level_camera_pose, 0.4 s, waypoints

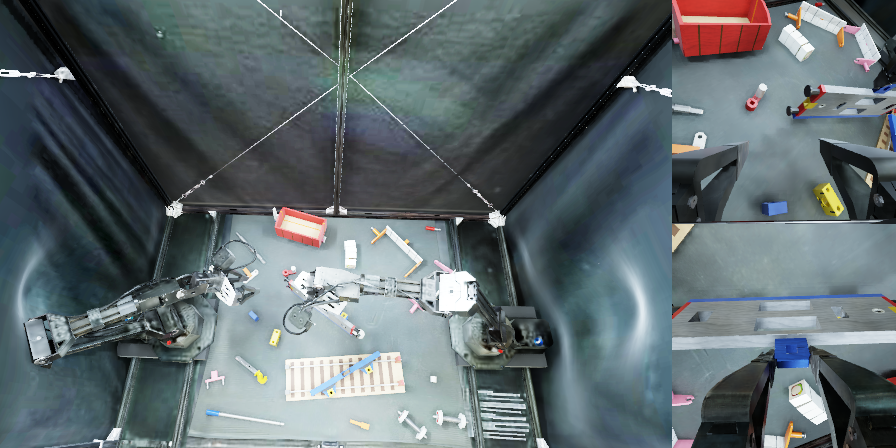R -14 1084 294, 0 100 0, -81 0 59, 25. L -226 1086 342, 72 64 27, 62 -40 -68, 62. Camera 1235, 2 89 45, 100 -2 0
R496771323500600500419500559025 L443771335572564527562460432062

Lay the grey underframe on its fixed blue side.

R495770319500600500438500578000 L445772335573565520558456432062
